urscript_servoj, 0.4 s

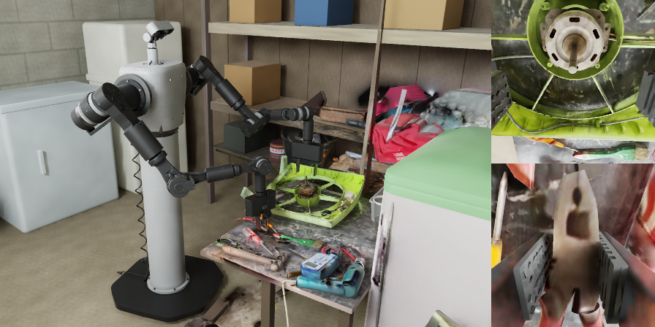R joints -55 98 57 -63 9 95 63, 520 -76 44, 5 -3 -100, -50 -87 0, 27. L joints -136 -92 134 -68 -29 104 -120, 637 239 190, 1 1 -100, 98 -21 0, 80. Camera 1031 -1677 936, -32 88 -34, 94 34 0
servoj([-0.9666, 1.7183, 0.9921, -1.0984, 0.1641, 1.6574, 1.1009]) # right
rq_move(169) # right
servoj([-2.3763, -1.6141, 2.3453, -1.1827, -0.5047, 1.8123, -2.1002]) # left
rq_move(0) # left

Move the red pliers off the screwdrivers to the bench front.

servoj([-0.9690, 1.7200, 0.9899, -1.0880, 0.1603, 1.6428, 1.0949]) # right
rq_move(255) # right
